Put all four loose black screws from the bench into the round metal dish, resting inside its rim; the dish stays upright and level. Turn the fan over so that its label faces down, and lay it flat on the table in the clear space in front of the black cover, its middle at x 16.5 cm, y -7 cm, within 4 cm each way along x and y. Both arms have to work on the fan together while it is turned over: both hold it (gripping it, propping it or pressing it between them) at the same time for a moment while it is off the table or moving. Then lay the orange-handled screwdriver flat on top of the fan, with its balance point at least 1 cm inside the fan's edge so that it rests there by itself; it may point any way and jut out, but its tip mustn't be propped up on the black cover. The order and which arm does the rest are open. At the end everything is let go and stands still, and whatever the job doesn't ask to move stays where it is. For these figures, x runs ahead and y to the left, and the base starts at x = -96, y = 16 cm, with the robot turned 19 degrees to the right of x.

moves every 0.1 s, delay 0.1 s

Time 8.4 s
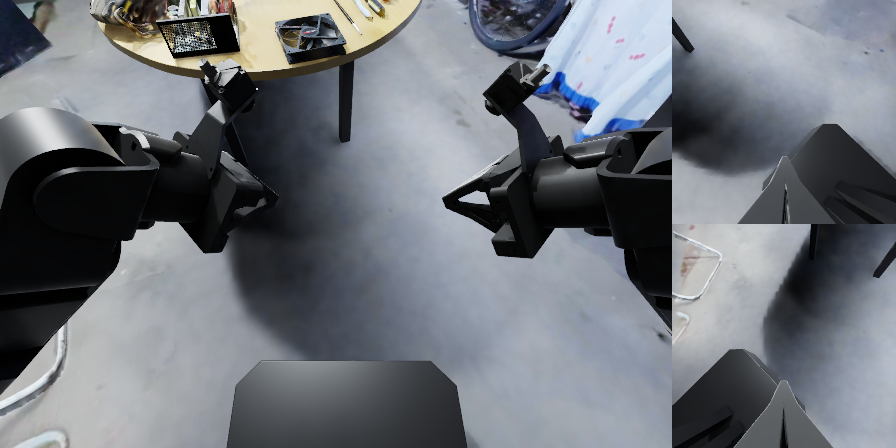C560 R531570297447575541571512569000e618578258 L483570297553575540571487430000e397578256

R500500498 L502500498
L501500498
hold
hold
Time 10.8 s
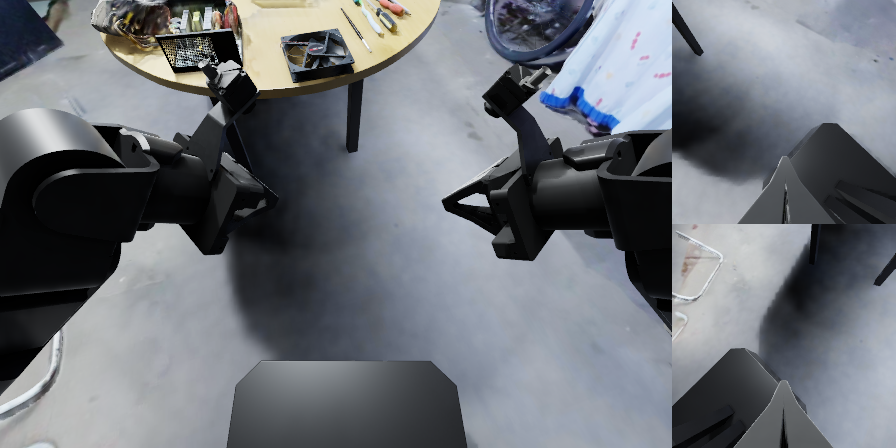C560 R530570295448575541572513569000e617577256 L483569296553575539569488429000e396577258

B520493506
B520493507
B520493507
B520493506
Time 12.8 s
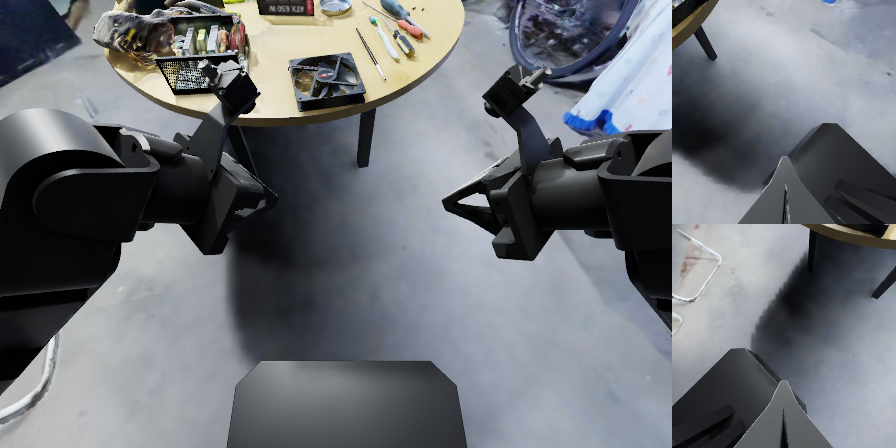C561 R530571297447575541571513569000e617578258 L483570297553575539570488429000e396578258

B520493506
B520493506
B520493507
B519493506
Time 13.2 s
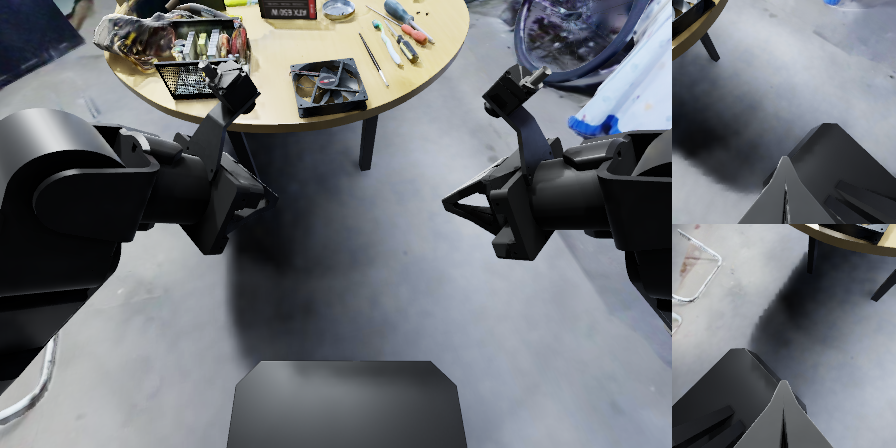C560 R529571298447575540571513569000e616578260 L482570299553575539570488429000e395578259

B519493506
B519493506
B519493506
B520493507
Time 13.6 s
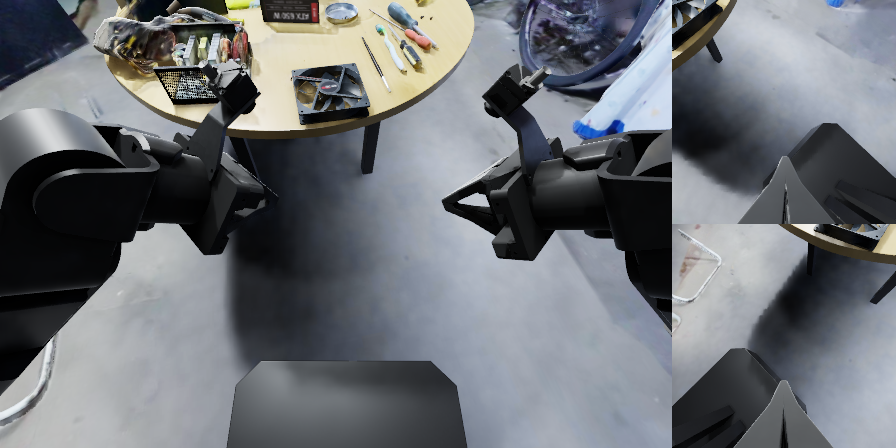C560 R529569298447575541571513569000e615577259 L481569299553575539569488429000e395577260

B520493506
B520494506
B520494506
B520494506
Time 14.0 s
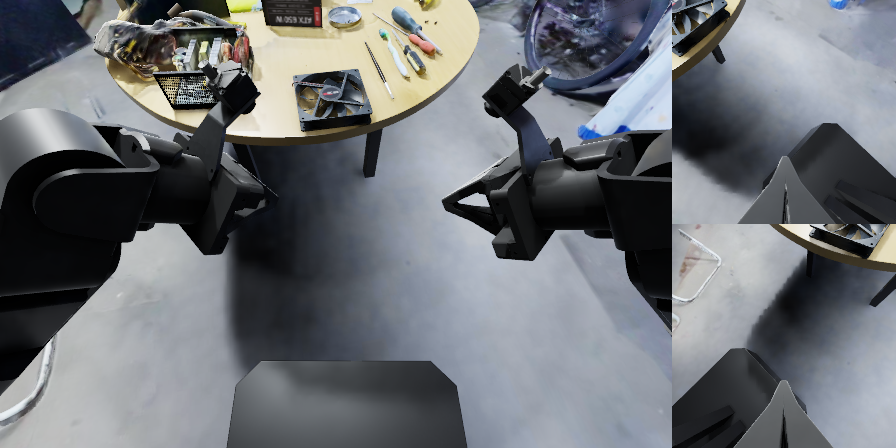C560 R527571297448575541572513569000e613579258 L480571298553575539569488429000e393579259

B519493507
B519493507
B519493506
B519493506
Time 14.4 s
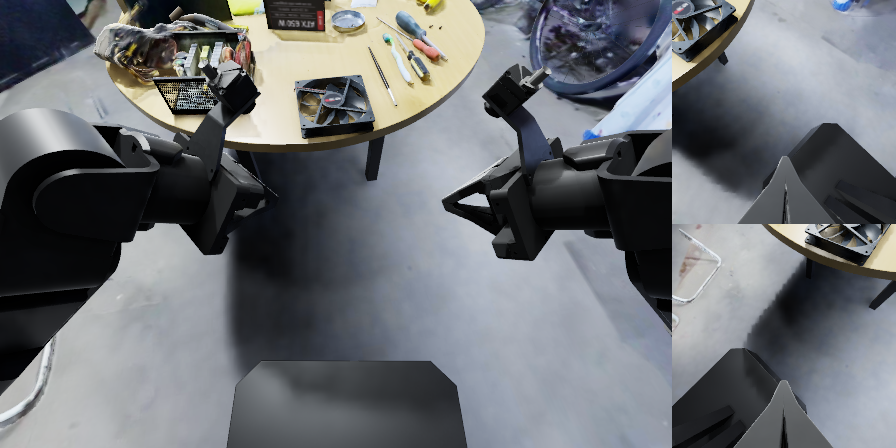C560 R529571302447575541571513569000e616579263 L482571303553575539570488429000e395579264

B520493506
B520493506
B520493506
B520493506
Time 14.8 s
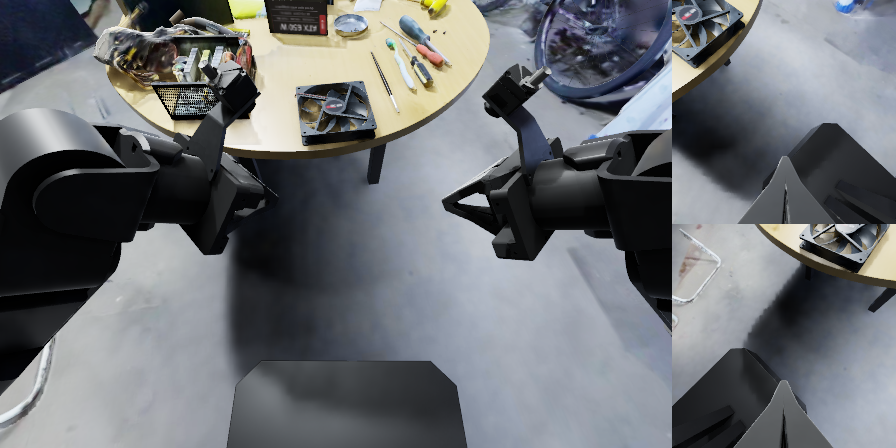C561 R529571297447575541571513569000e616578259 L482571298553575539570488429000e395579258

B519493506
B519493506
B519493506
B519493506
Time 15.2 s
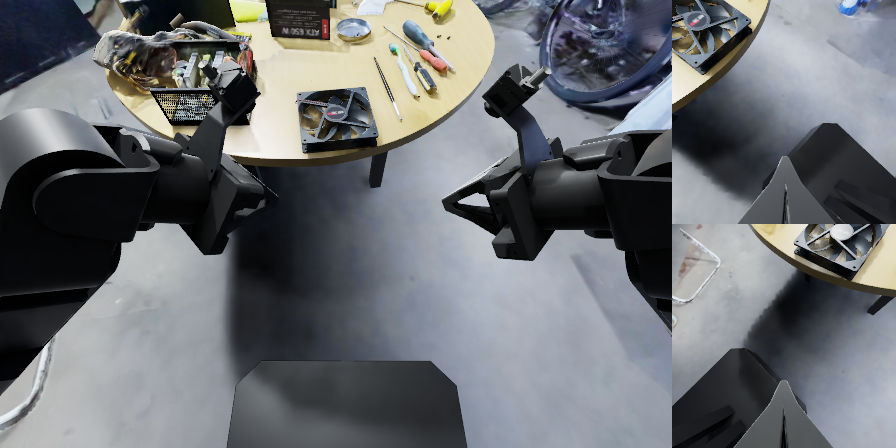C560 R530571297447575541571513569000e617578259 L483570298553575539570488429000e396578259

B520493507
B520493506
B520493507
B520493506
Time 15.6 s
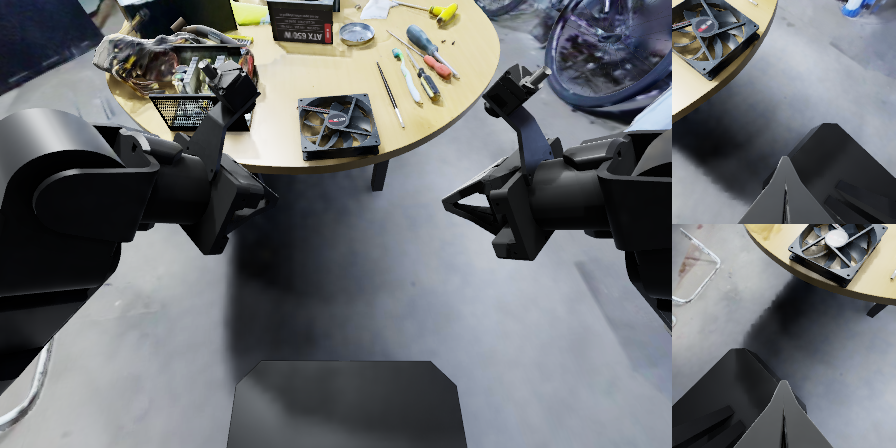C561 R531569297447575541571513569000e617577258 L483569298553575539569488429000e397577259

B519493506
B519493506
B519493506
B519493506
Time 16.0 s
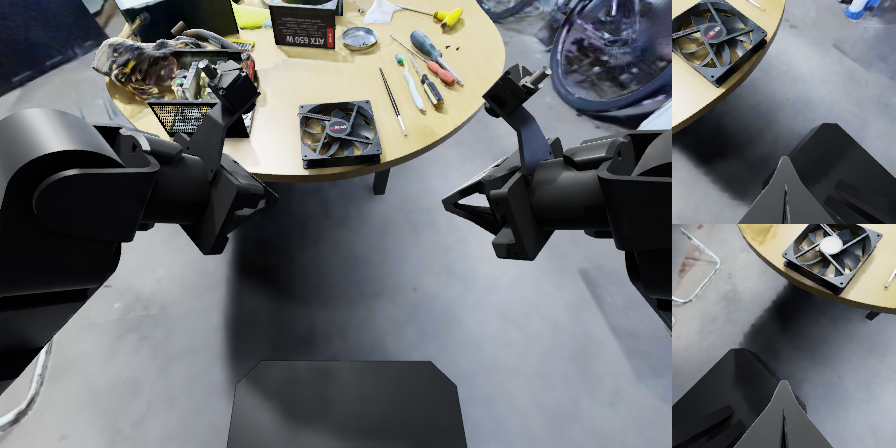C560 R532570301448575541572513568000e618577261 L485569302554575538569488428000e398578264

B520493506
B520493506
B520493507
B520493506
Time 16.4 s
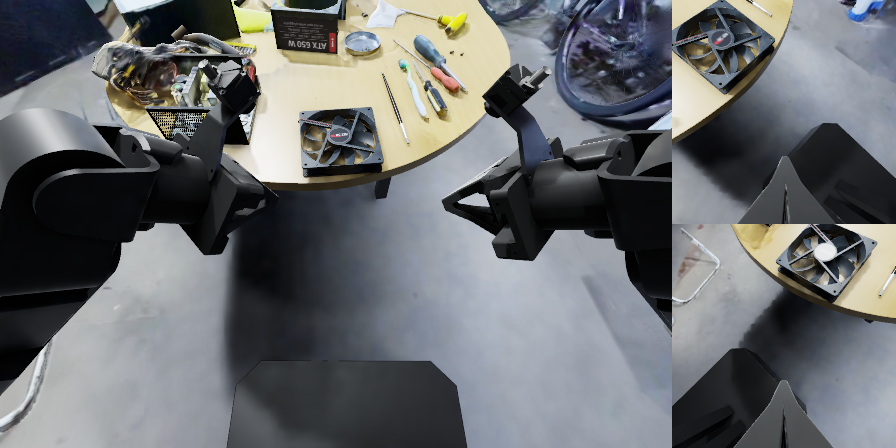C560 R528569299447575541571513569000e615576260 L481569300553575539569488429000e394577261

B519493506
B519493506
B519493506
B519493506
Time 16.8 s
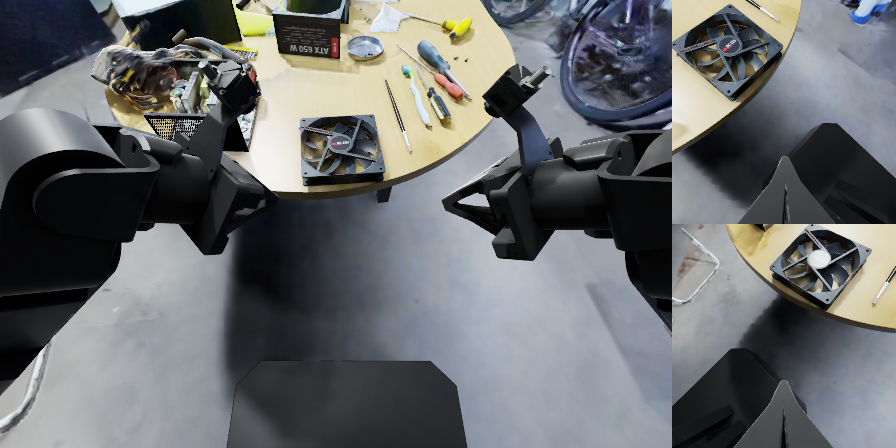C560 R527568297448575541572513569000e614576258 L480568298553575539569488429000e393576260

B520493507
B520493507
B520493506
B519493506
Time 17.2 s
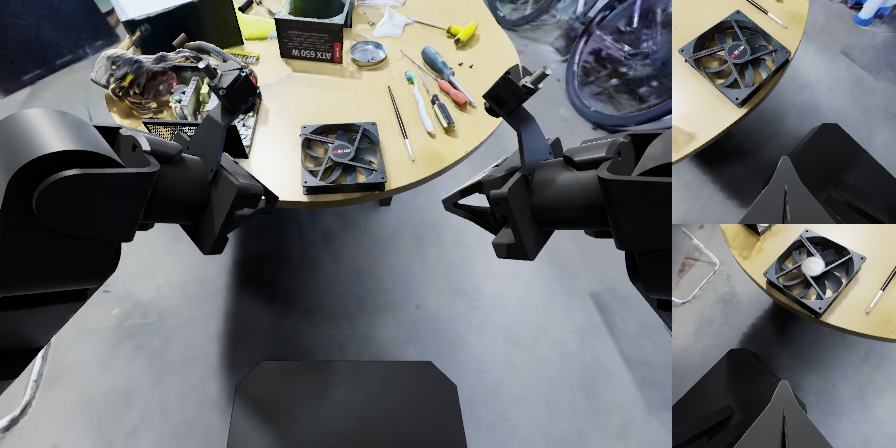C560 R530570298447575541571513569000e617578259 L482570299553575539570488429000e396578259

B519493506
B519493506
B519493506
B519493506
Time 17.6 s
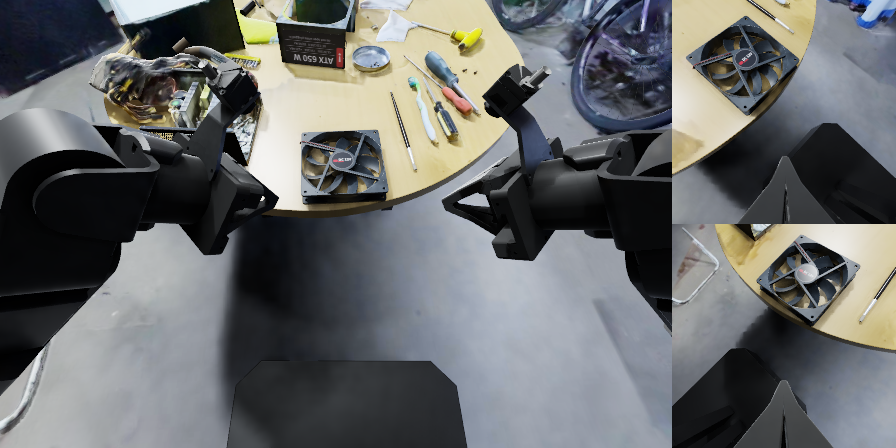C560 R526571300447575541571513569000e613578262 L478570301553575539570488429000e392578262

B520493506
B520493506
B520493506
B519493506
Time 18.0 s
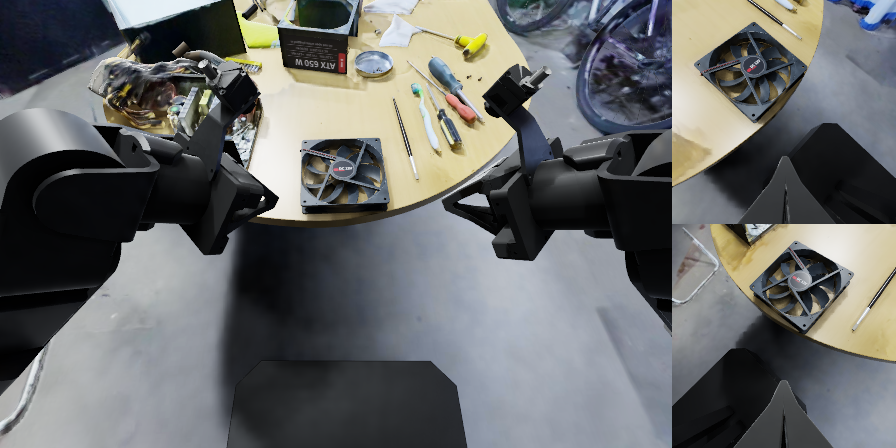C560 R531570298447575540571513569000e618577260 L484569299553575539570488429000e397577259

B519493506
B519493506
B519493506
B519493507
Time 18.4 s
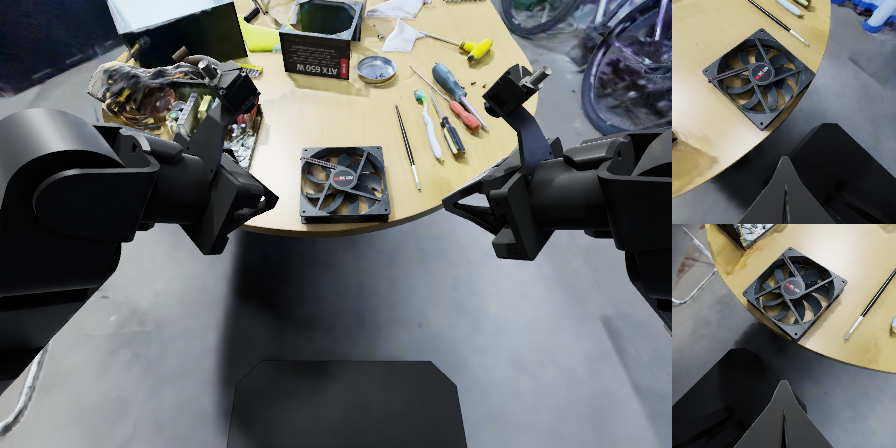C560 R530569294447575541571513569000e616576255 L482569295553575539569488429000e396577256

B520493506
B520493506
B520493506
B519493506
